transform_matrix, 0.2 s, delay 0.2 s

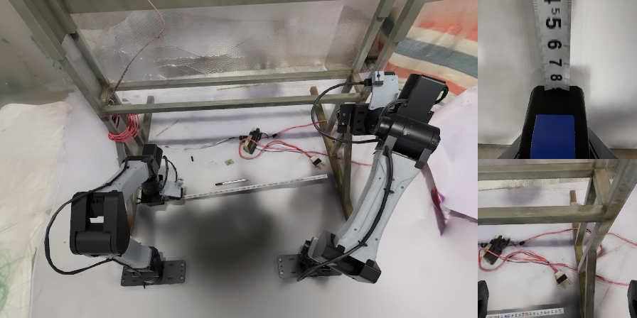R 285 -341 429, 80 -1 -60, -1 -100 0, 98. L 247 268 52, 1 17 -99, -100 -5 -2, 33. Camera -138 -32 927, 52 -1 -85, -4 -100 -2
right matrix: 0.601 -0.013 0.799 0.285 -0.008 -1.000 -0.010 -0.341 0.799 -0.001 -0.601 0.429; gripper: 0.098
left matrix: 0.054 -0.998 0.010 0.247 -0.984 -0.051 0.170 0.268 -0.170 -0.020 -0.985 0.052; gripper: 0.033

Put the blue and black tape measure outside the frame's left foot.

right matrix: 0.572 -0.004 0.820 0.285 -0.002 -1.000 -0.003 -0.338 0.820 0.000 -0.572 0.440
left matrix: 0.190 -0.972 0.137 0.236 -0.968 -0.208 -0.139 0.270 0.164 -0.106 -0.981 0.086; gripper: 0.000
